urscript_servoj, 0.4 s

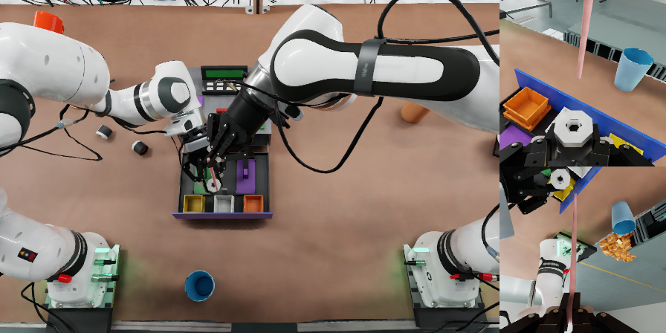R joints 11 4 51 -114 57 126 82, 161 111 386, -49 60 -64, -77 -63 0, 7. L joints -22 19 -19 -132 -43 112 138, 186 136 129, -77 -29 -58, -44 89 14, 40. Camera -99 22 1033, 36 1 -93, 0 -100 -1
servoj([0.1996, 0.0612, 0.8974, -1.9964, 0.9902, 2.1939, 1.4268]) # right
rq_move(235) # right
servoj([-0.3907, 0.3258, -0.3245, -2.3049, -0.7502, 1.9502, 2.4034]) # left
rq_move(142) # left

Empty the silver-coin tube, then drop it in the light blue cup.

servoj([0.2162, 0.1090, 0.8991, -2.0361, 0.9938, 2.2603, 1.3772]) # right
rq_move(255) # right
servoj([-0.3857, 0.4656, -0.3719, -2.2725, -0.8096, 1.9740, 2.6210]) # left
rq_move(254) # left
